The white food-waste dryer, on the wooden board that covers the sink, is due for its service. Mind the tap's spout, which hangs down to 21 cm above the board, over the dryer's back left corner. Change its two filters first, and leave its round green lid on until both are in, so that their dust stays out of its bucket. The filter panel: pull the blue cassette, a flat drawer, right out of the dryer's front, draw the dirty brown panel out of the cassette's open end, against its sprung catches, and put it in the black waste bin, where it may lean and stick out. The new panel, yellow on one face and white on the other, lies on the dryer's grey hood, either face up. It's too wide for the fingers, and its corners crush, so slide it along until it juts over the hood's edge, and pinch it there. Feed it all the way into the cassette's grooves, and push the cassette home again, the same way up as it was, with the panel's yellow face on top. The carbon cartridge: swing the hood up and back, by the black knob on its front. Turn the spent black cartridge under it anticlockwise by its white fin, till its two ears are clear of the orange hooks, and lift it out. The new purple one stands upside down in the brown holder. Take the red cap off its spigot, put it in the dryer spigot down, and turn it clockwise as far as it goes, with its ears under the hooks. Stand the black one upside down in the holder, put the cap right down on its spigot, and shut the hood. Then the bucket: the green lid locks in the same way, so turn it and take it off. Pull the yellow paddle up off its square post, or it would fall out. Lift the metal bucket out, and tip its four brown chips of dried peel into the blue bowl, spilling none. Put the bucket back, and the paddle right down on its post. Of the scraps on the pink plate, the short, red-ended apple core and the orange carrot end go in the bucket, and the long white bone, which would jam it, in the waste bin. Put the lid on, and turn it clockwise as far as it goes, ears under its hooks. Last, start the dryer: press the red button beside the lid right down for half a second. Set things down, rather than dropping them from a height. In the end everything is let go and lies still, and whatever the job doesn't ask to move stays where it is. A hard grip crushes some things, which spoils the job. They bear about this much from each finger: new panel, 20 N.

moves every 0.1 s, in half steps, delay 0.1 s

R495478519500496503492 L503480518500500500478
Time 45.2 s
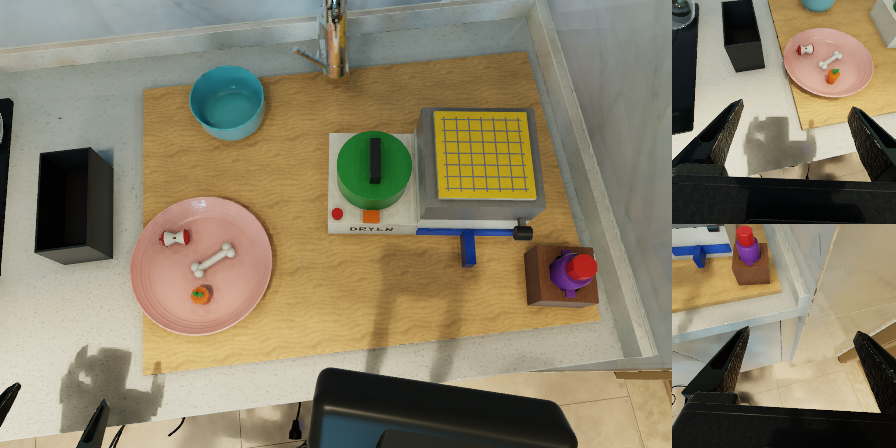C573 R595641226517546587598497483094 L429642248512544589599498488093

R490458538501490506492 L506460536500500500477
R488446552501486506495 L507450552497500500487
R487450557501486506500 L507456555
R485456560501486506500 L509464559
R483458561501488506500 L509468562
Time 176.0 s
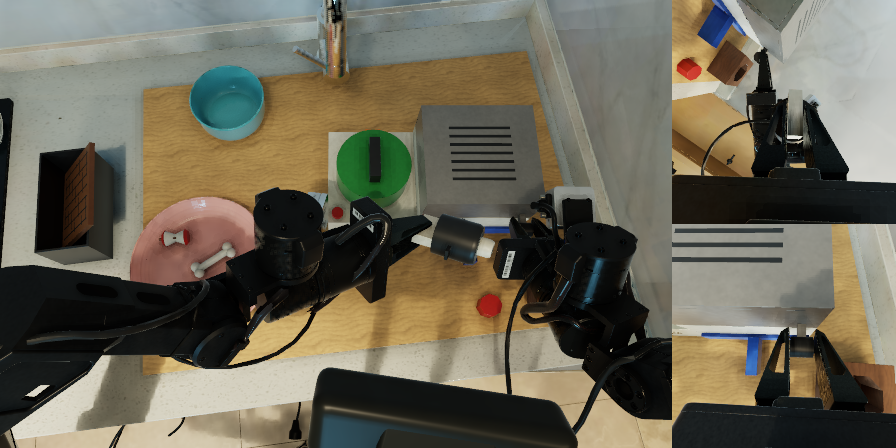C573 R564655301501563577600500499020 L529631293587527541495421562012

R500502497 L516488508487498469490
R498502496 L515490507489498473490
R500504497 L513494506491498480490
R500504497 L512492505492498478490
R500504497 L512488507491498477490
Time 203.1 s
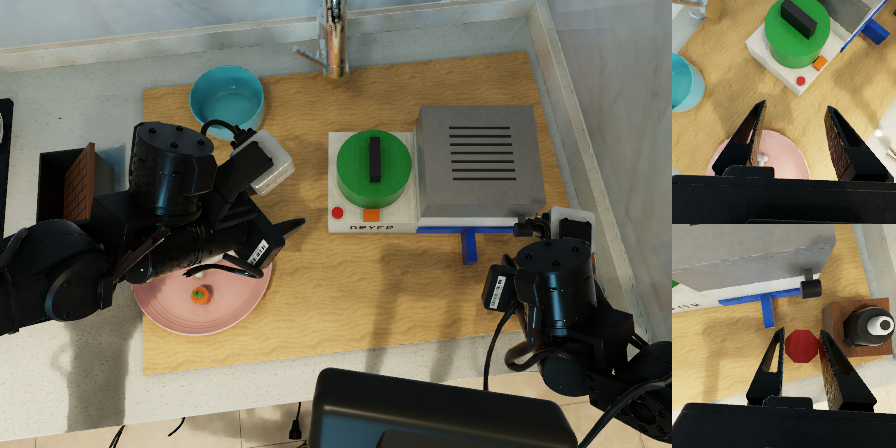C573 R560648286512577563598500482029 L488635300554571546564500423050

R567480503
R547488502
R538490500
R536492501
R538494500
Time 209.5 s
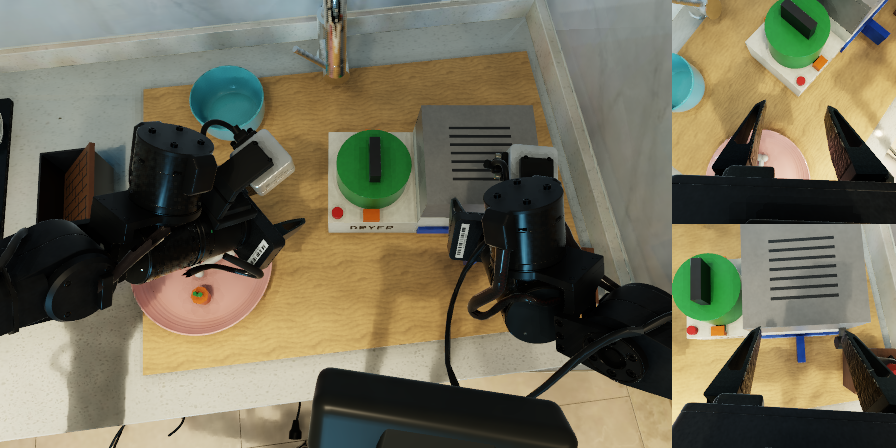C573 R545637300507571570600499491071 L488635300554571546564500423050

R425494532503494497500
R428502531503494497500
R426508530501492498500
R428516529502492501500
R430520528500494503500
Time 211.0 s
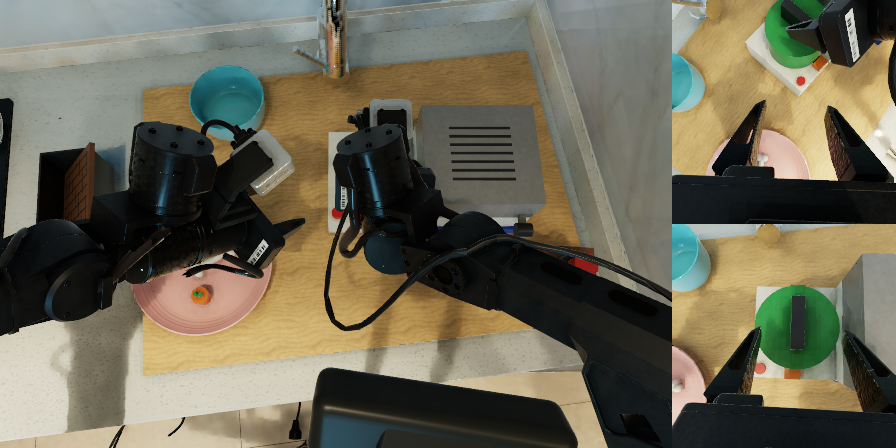C573 R516644317500569573600500499071 L488635300554571546564500423050

R497514510
R498512512
R498512512
R499510507
R499506502
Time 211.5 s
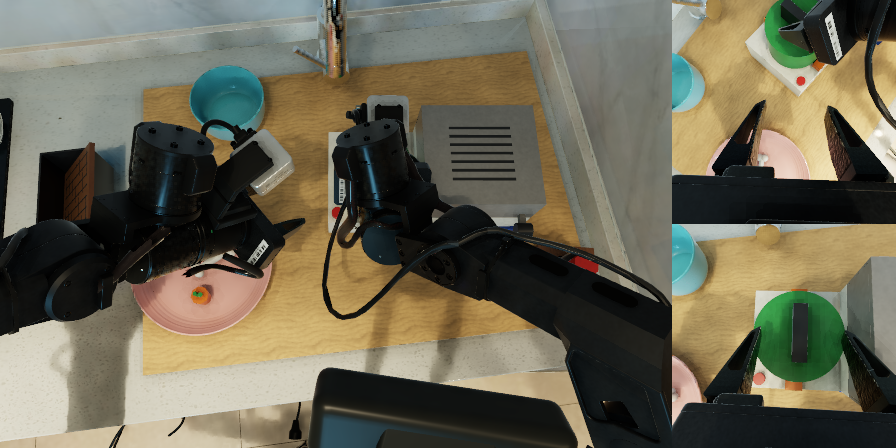C573 R516647320500568573600501499071 L488635300554571546564500423050

hold
hold
hold
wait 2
R498510506503500500460 L500500500500500500492
R497518513504500498460 L500500500500500500492
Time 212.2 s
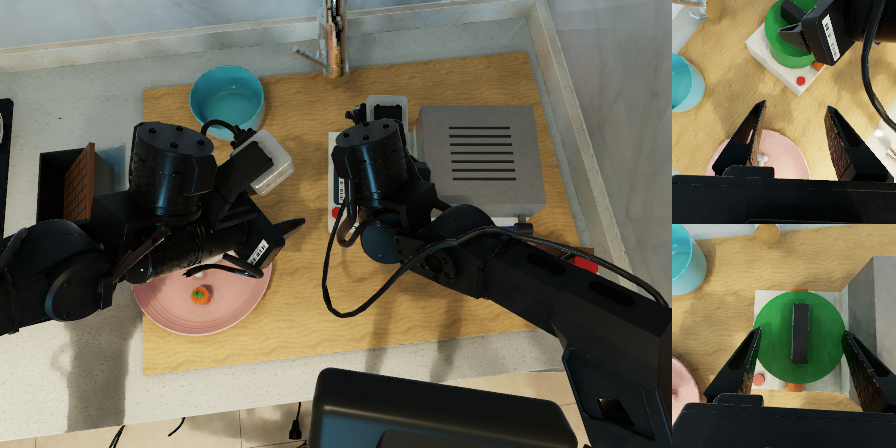C573 R515647320500568573600500500058 L488635300554571546564500423047

R500516510501502498460 L500500500500500500495
R500510503501502498462
R500498503502502501475
R502496501502500501488
R500496500500500500487
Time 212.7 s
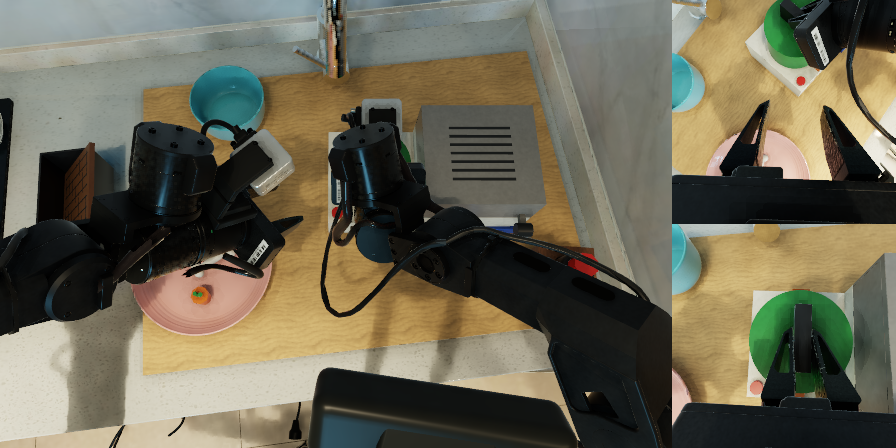C573 R515650321501568573600499499014 L488635300554571546564500423043

R500496500502500501487
hold
hold
R500498500500484500490
R499498502500468500490
R504498501500464500490
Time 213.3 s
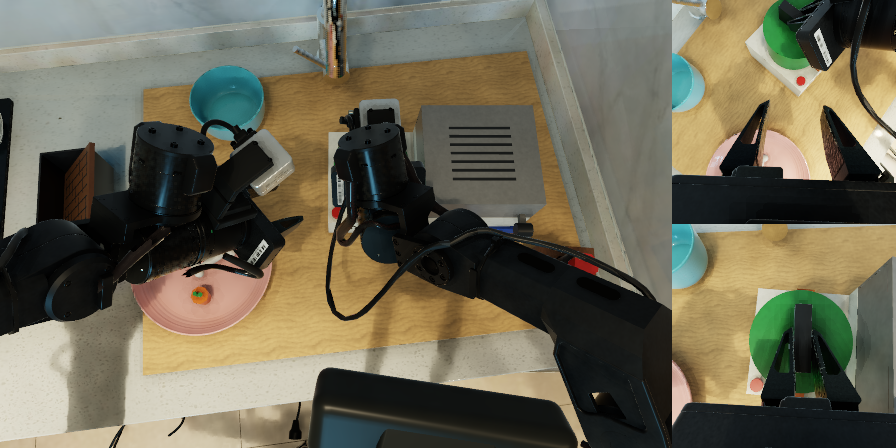C573 R514650321493568573599499511014 L488635300554571546564500423043

R504498501500464500490
R504498501500464500490
R504498501500464500490
R503480503502480501490
R501460506
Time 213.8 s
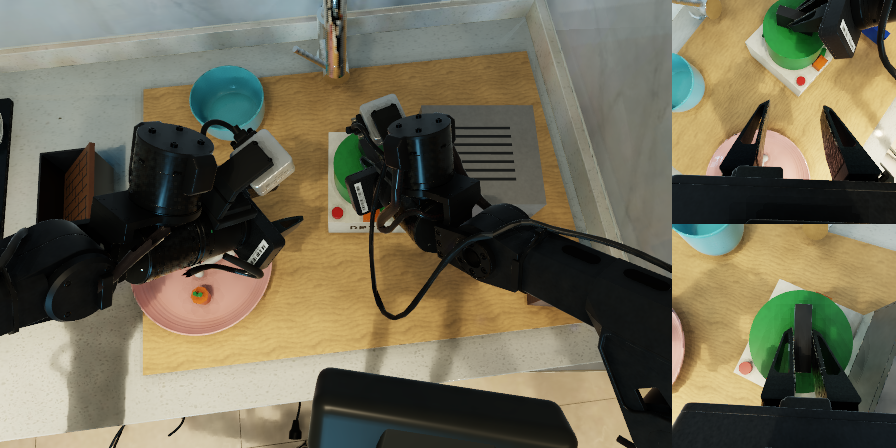C573 R515650321473569567592499539014 L488635300554571546564500423043

R497444503 L514504514497498503500
R497432500 L527508530496496505500
R498424496508496512490 L540512540495496503500
R499420494515494523490 L541522536492498506500
R510422490518492522490 L542526534492498506500
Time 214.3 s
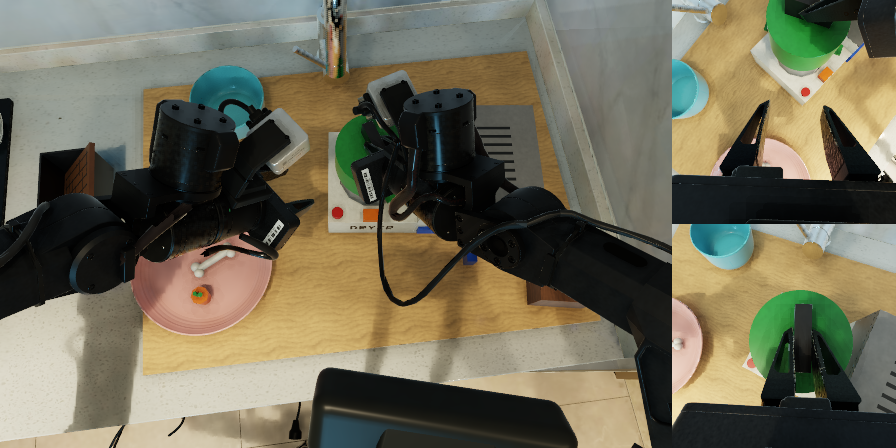C573 R514635321465563569590503543014 L492636306550573546567500426043

R524432486517490514490 L542526534492498506500
R544452487514494501490 L541530531492498506500
R563468492511498493490 L543532530492498506500
R570478493506498492490 L544534528492498506500
R571482496505498494490 L545536527492498506500
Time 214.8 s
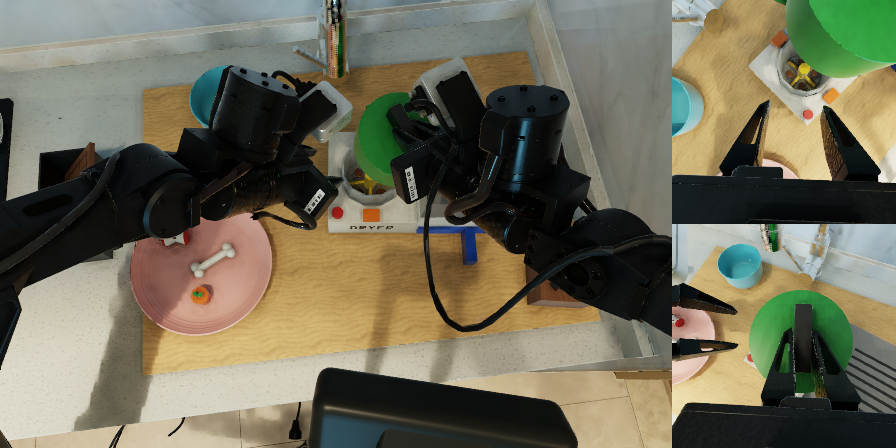C573 R523625318460556573588501548014 L500640314546577544569500427043

R572484497506496499490 L543540523492498506500
R572484500506494505490 L543542520492498506500
R570488500505496504490 L539542516494498508500
R561492501503496503490 L535538511494500508500
R547494500503496503490 L531534507493500505500
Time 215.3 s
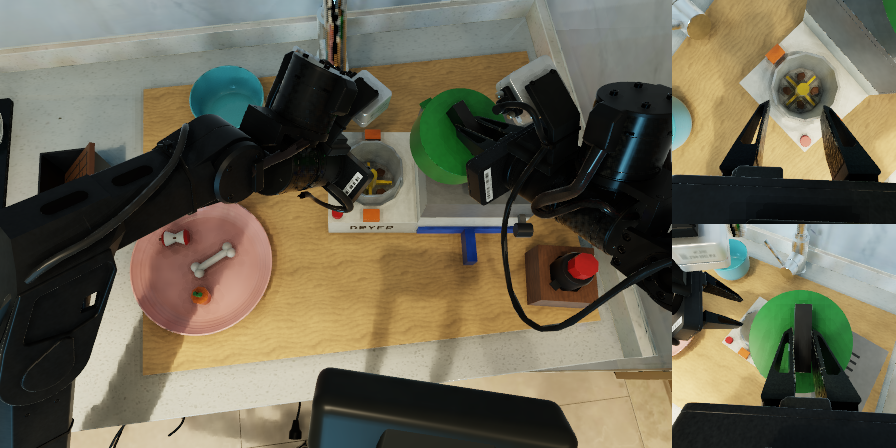C573 R539622318455553572585501553014 L508646319541582541571500429043

R529498503 L520524504
R523498501503498500490 L514520501
R521496499 L513518500497500503500
R526496500503498497490 L514514501
R520496501 L514514501497498503500
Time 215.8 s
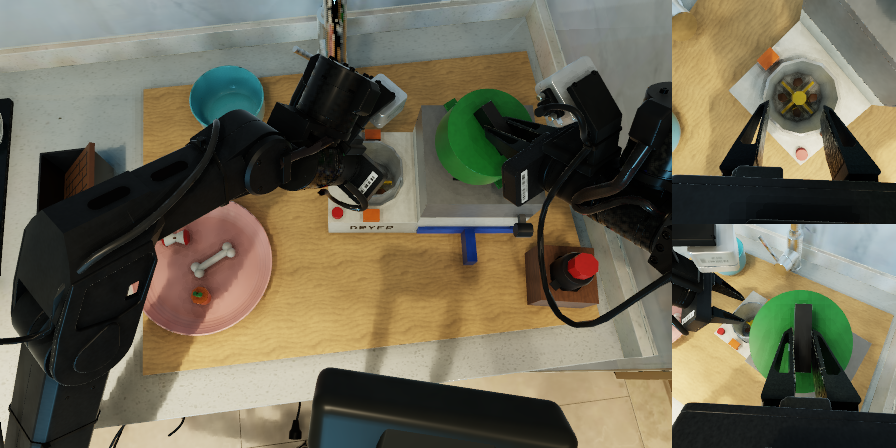C573 R546622317453552571584500555014 L512651321539583539571500429043

R516498500 L513514500
R516496500503498500490 L513514500
R517496498 L511514499
R517498501 L508512499497500503500
R510498500 L507508498
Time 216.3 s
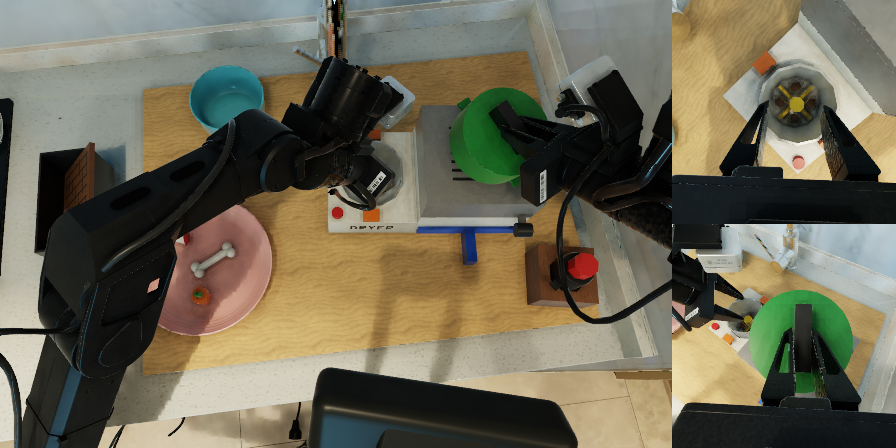C573 R550621317453552571583499556014 L514653322537584539572501430043

R504496501 L507506498
R500496500 L505504497
L504502498
R500496500 L504502498
R500496500 L503502497
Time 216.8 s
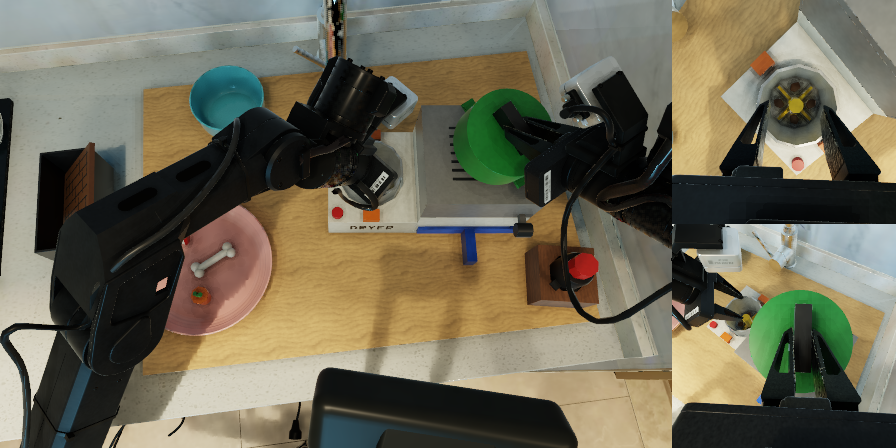C573 R551622317453552571583499556014 L514654322537585538572501430043

R500496500 L503502497
hold
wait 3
L503520503500498500490
L505534504500498497490
L504542501498498499494
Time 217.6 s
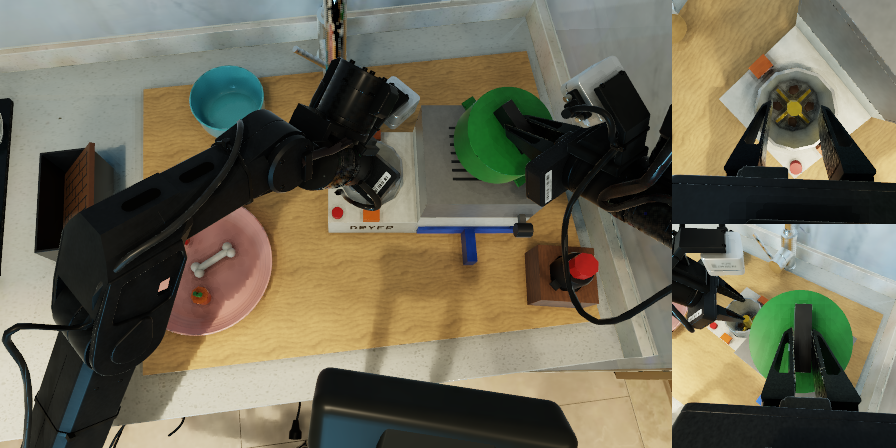C573 R551621317453552571583499556014 L516655322537584539572500431036

L501532498
L500524503
L499520504
L497522503
L499522502
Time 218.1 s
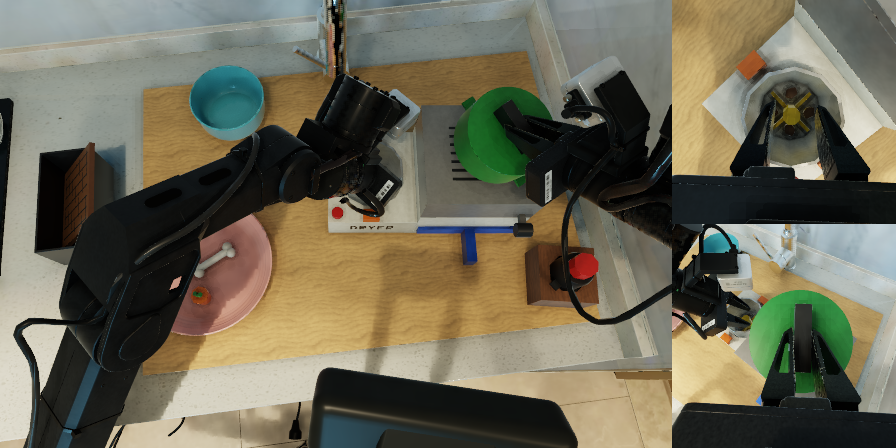C573 R551621317453552571583499556014 L517661322537584539573500431033

L499520502
L499518502
L499516502
L499510502
L497508500
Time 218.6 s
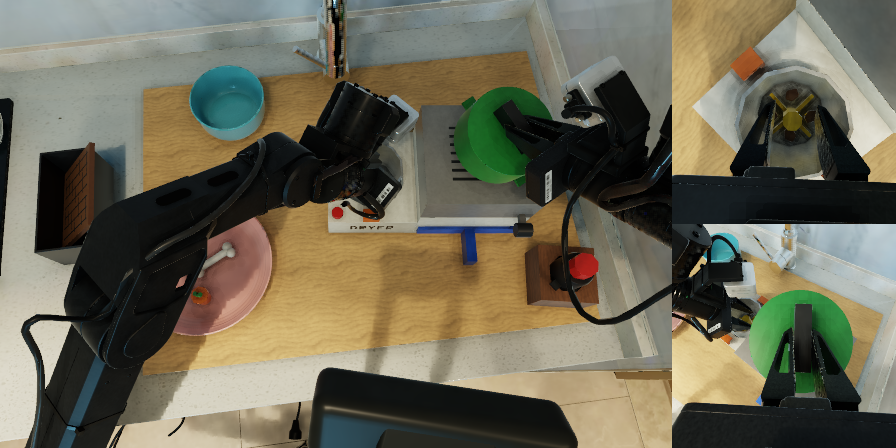C573 R551621317453552571583499556014 L517664322537584540573500432033

L496506499
L497506497
L497506497
L497506497
L498504499
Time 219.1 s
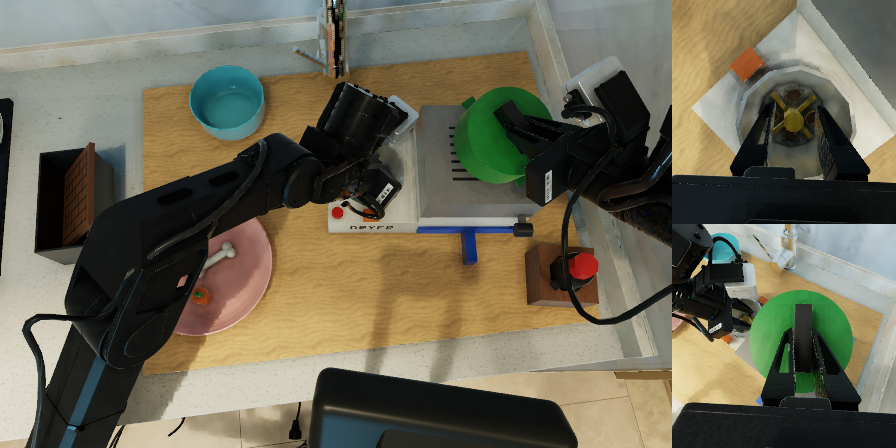C573 R551621317453552571583499556014 L517665322537584540573500432033

L498504499
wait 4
L498502499499498502468
L498502499499498502468
L502498504501500498483
L503498503501500498485
L500496503501498498485
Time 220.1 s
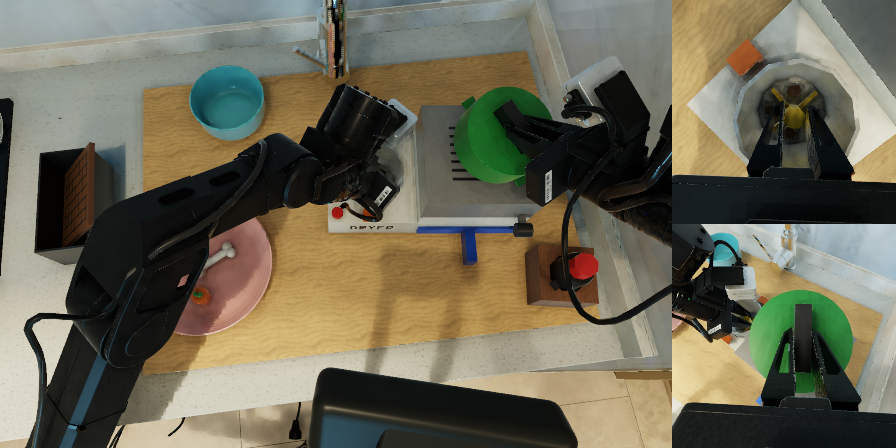C573 R551621317453552571583499556014 L516666322537585538573500431017

L500496503501498498485
L503496503
L502496501
hold
hold
L504482501
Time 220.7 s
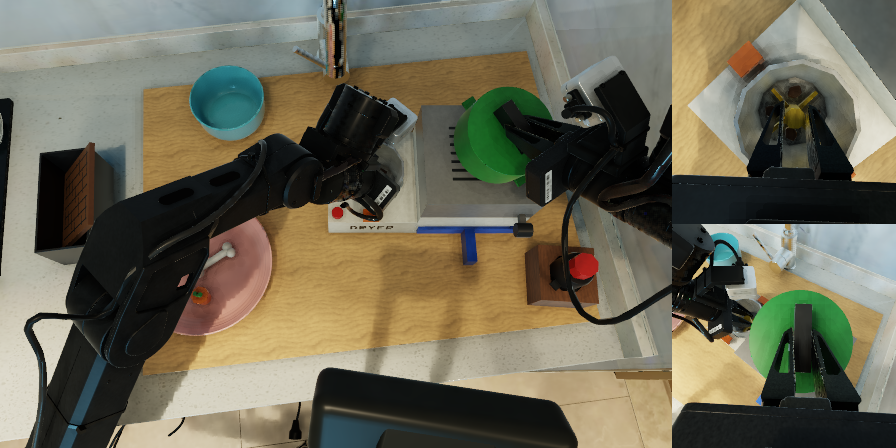C573 R551621317453552571583499556014 L517666322537585539573500432017

L506468502
L505454504
L503446503504500495490
L500436503510500490490
L497424500514500486490
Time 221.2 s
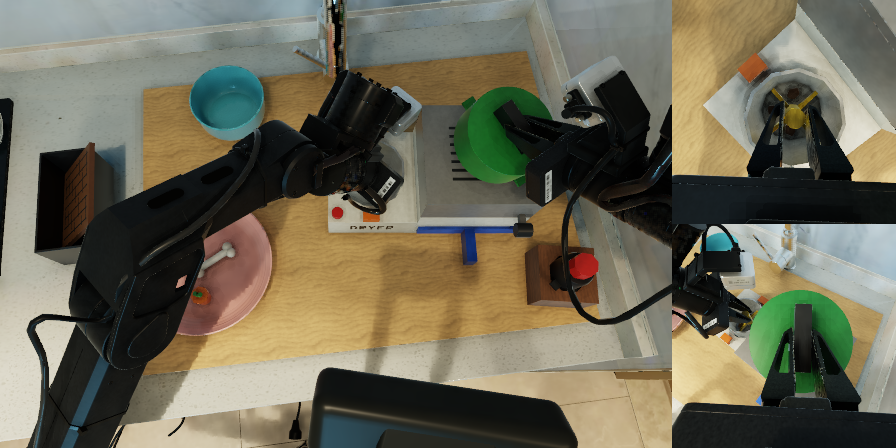C573 R551621317453552571583499556014 L517659323537584539573499432016

L479424494517498488490
L459430490518496491490
L439448486515494494490
L428458487512490495490
L421478492505486494490
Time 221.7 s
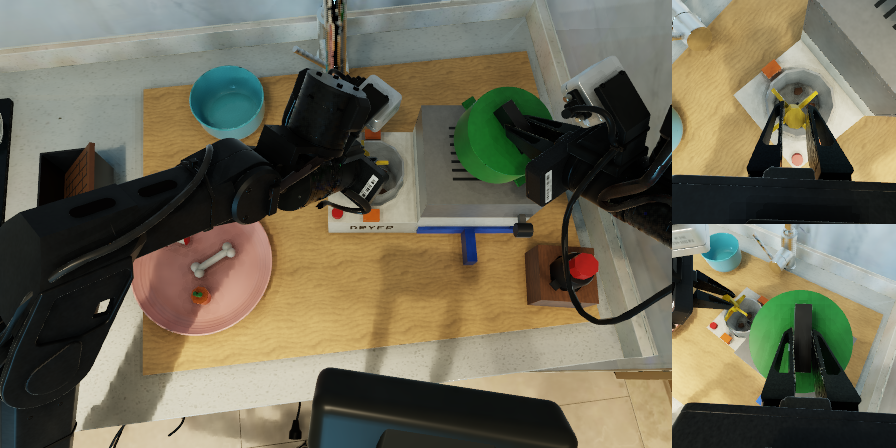C573 R551621317453552571583499556014 L511647321542575550575501434016

L422492498501484493490
L427514504491488498490
L432528507483490504490
L440540516481490510490
L449548521483492512490
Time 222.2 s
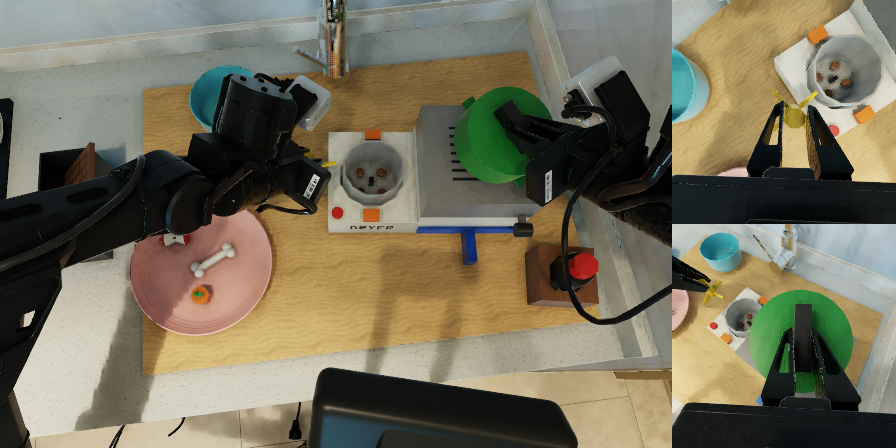C573 R551621317453552571583499556014 L493649321538578550582497443017

L457556527487490510490
L460562524488490511490
L476542514492494506490
L483536512496494505490
L484534513497492503490
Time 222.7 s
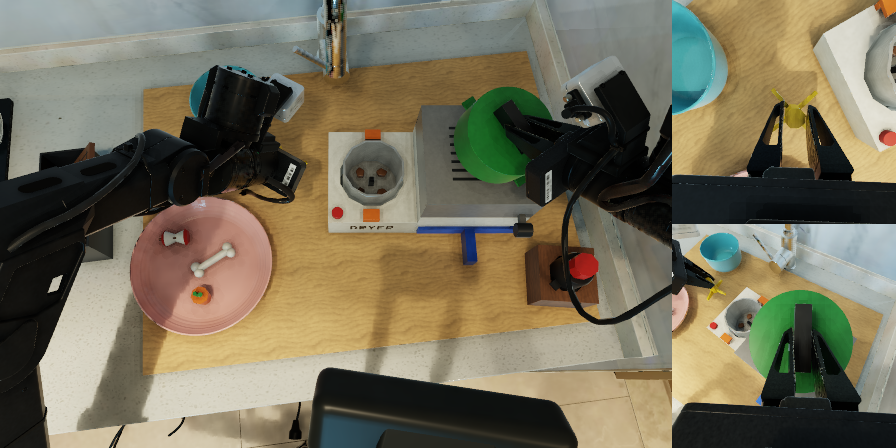C573 R551621317453552571583499556014 L485660326528585545586498449017

L484534513500492503490
L486528507
L493526499
L496524499
L497522500
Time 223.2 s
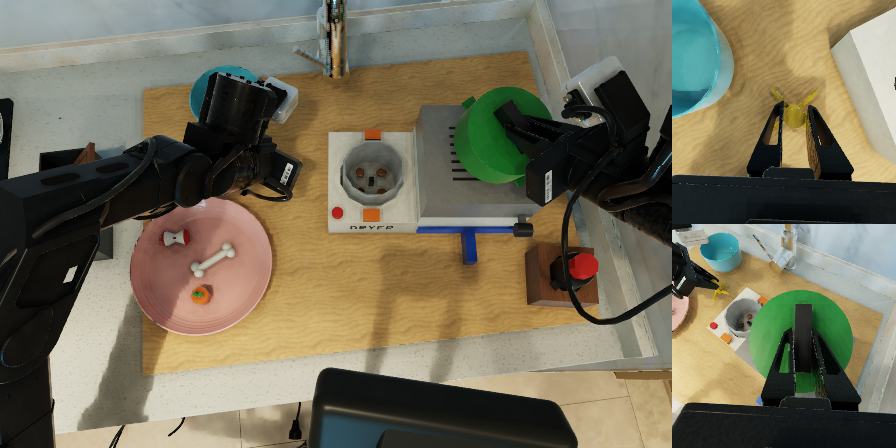C573 R551621317453552571583499556014 L482666329526584548588500453017

L497520497
L497520497
L497518497
L497518500
L498512499
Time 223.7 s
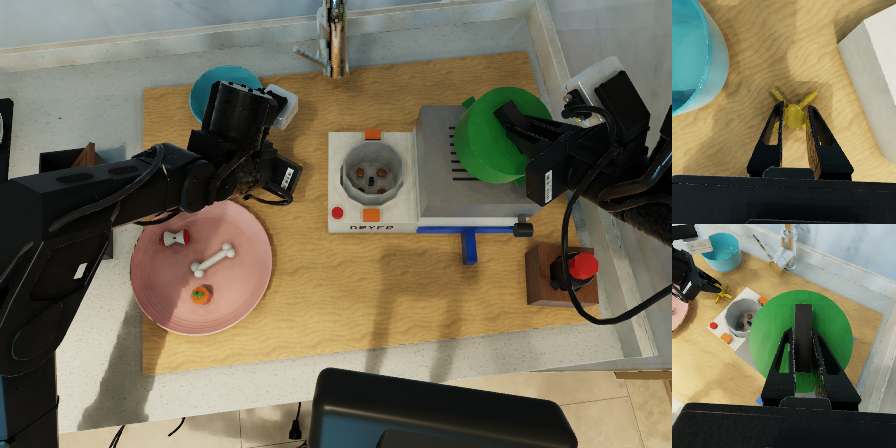C573 R551621317453552571583499556014 L482669329526584547588499453017

L498508499
L498504499
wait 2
L498502499499500502540
L498500499499500502540
L498500499500500500540
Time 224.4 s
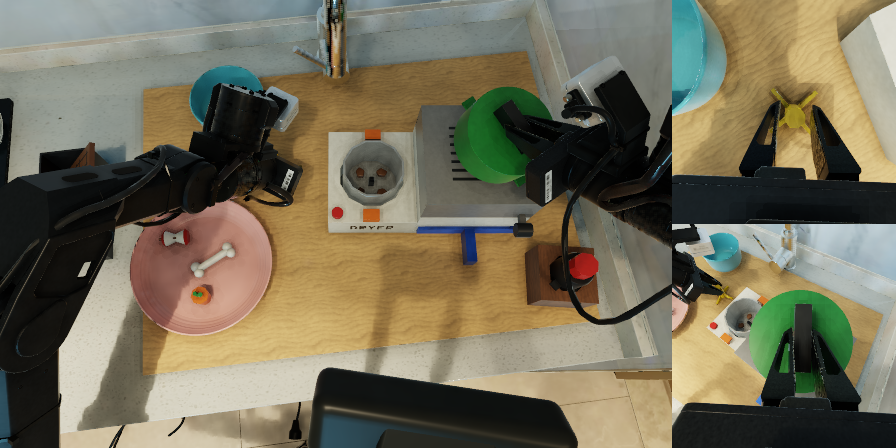C573 R551621317453552571583499556014 L482670329526584547588499453034

L500500500500500500540
L499498502500498500534
L500498500500500500520
L500500500500500500506
hold
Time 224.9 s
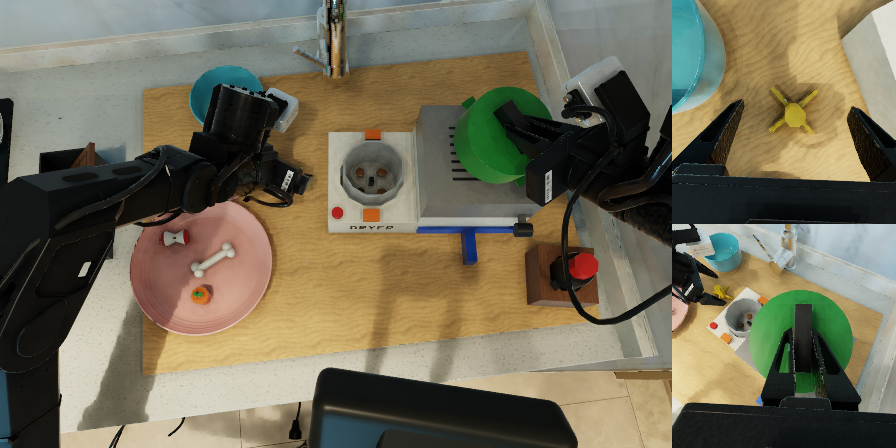C573 R551621317453552571583499556014 L482671328525585547588499453092

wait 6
L498474493
L497446487
L513432485509506489500
L531426487521514478500
L539442478522520477500
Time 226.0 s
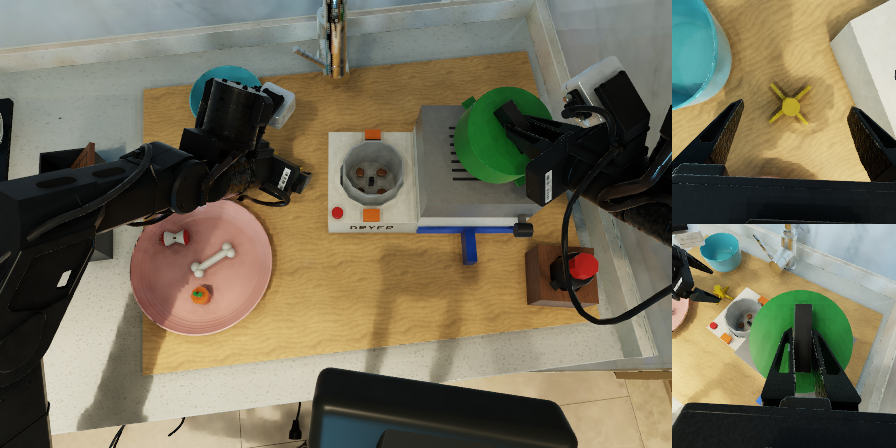C573 R551621317453552571583499556014 L484661326532580550586497450092

L542456475521524478500
L552462478521524478500
L557468477522524479500
L563476479524526481500
L564484482522524482500
